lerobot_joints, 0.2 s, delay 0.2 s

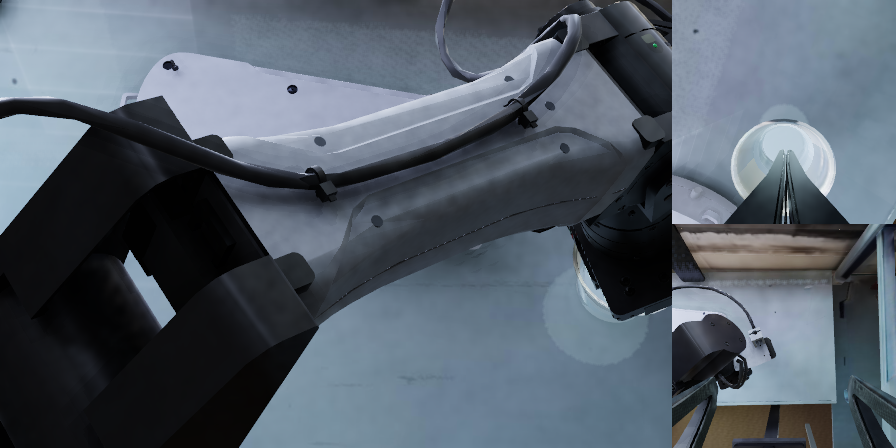R joints -13 78 99 -83 -6 -11, 283 -275 308, 48 0 -88, 0 -100 0, 98. L joints -53 129 107 -50 4 14, 294 -183 53, 11 -28 -95, -93 -37 0, 3. Camera 1 -1 719, 41 0 -91, 7 -100 3
{"right_j1.pos": -13.0, "right_j2.pos": 77.9, "right_j3.pos": 98.6, "right_j4.pos": -82.7, "right_j5.pos": -6.4, "right_j6.pos": -11.2, "right_grip.pos": 100, "left_j1.pos": -53.3, "left_j2.pos": 129.3, "left_j3.pos": 106.6, "left_j4.pos": -50.3, "left_j5.pos": 4.4, "left_j6.pos": 14.3, "left_grip.pos": 3}

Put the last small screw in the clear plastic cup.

{"right_j1.pos": -13.0, "right_j2.pos": 77.9, "right_j3.pos": 98.6, "right_j4.pos": -82.7, "right_j5.pos": -6.4, "right_j6.pos": -11.2, "right_grip.pos": 100, "left_j1.pos": -53.3, "left_j2.pos": 131.6, "left_j3.pos": 106.3, "left_j4.pos": -48.2, "left_j5.pos": 4.2, "left_j6.pos": 14.1, "left_grip.pos": 0}
